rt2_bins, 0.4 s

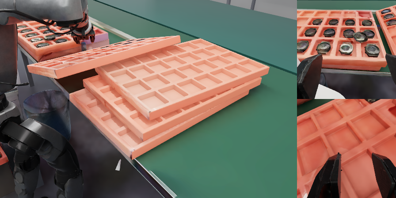R 239 -148 136, 51 41 -76, 66 -75 4, 37. L 164 216 164, 93 -24 -27, -25 -97 -1, 80. Camera -396 -799 460, 72 44 -53, 53 -85 1

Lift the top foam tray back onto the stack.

0 125 164 121 145 134 148 139 128 128 128 128 128 128 0
